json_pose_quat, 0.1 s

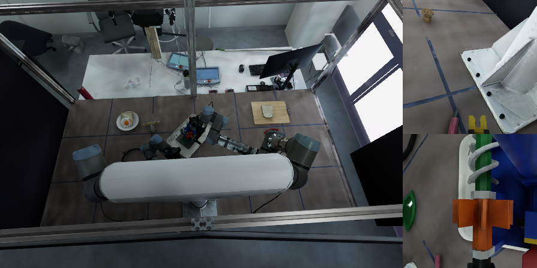R 444 -1 172, -33 33 -89, 66 -59 -46, 19. L 243 122 135, -48 -52 -71, -87 40 29, 12. Camera -192 -6 1651, 42 -3 -91, -7 -100 0
{"right": {"position": [0.444, -0.001, 0.172], "rotation": [0.223, -0.887, -0.394, 0.086], "gripper": 0.019}, "left": {"position": [0.243, 0.122, 0.135], "rotation": [0.375, 0.542, -0.748, 0.075], "gripper": 0.012}}

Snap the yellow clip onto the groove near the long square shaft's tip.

{"right": {"position": [0.443, -0.001, 0.171], "rotation": [0.222, -0.888, -0.394, 0.085], "gripper": 0.000}, "left": {"position": [0.263, 0.125, 0.144], "rotation": [0.380, 0.598, -0.702, 0.066], "gripper": 0.000}}
